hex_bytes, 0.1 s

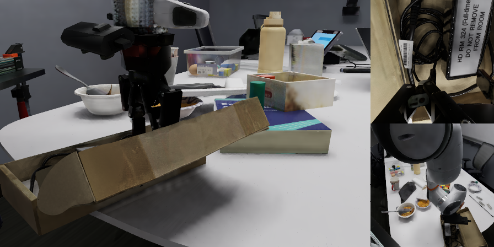R -58 173 465, -2 100 4, -60 -4 80, 58. Camera 210, 0 30 96, 100 0 0

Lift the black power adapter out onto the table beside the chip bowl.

7EC80D7AD80080080059E
